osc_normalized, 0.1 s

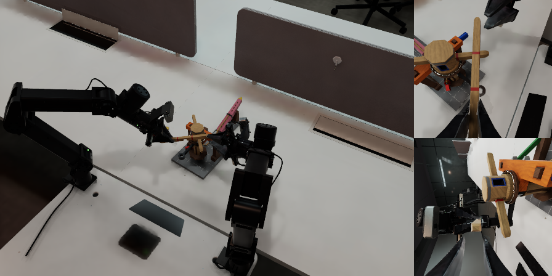R 238 -69 196, 1 98 -19, 0 -19 -98, 24. L 189 55 175, 32 -69 -66, -87 -49 10, 10. Camera -491 -472 1125, 58 33 -74, 50 -86 0

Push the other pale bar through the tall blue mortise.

[-0.002, -0.001, 0.000, 0.000, 0.000, 0.000, 0.45, 0.000, 0.000, 0.000, 0.000, 0.000, 0.000, 1.00]
